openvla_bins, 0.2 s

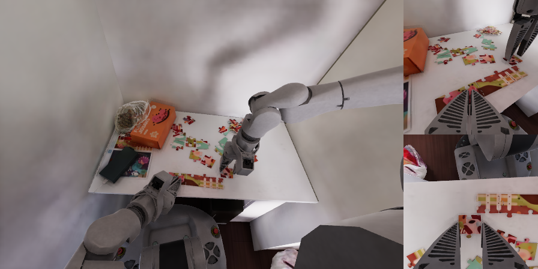R 109 147 677, -15 61 77, -99 -14 -8, 48. L -95 176 627, 28 -10 96, 86 47 -20, 5. Base. Head -14 52. Camera 625, 15 -62 -77

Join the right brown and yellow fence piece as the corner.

128 128 128 128 128 128 100 128 128 128 128 128 128 13 128 128 128 128 128
